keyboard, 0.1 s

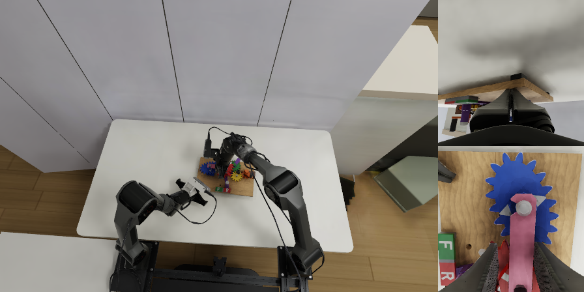R 9 1006 457, -24 97 0, 9 2 100, 30. L -72 1060 385, 47 66 59, -78 -1 63, 0. Camera 1091, 1 87 49, 100 -1 0

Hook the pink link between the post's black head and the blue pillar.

R> d1 s1
